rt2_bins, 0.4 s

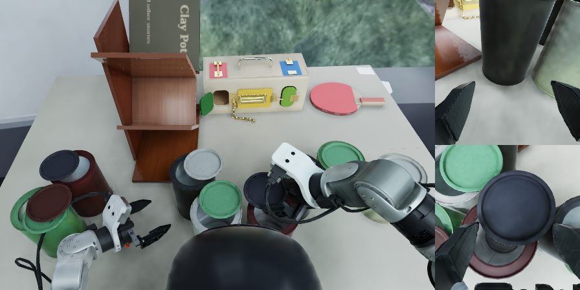R 315 -85 168, 36 52 -77, 82 -58 0, 79. L 320 170 74, 61 -75 -26, -75 -65 11, 81. Camera 7 7 674, 65 4 -76, 3 -100 -3

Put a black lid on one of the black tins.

0 129 127 129 128 128 128 20 128 128 128 128 128 128 0
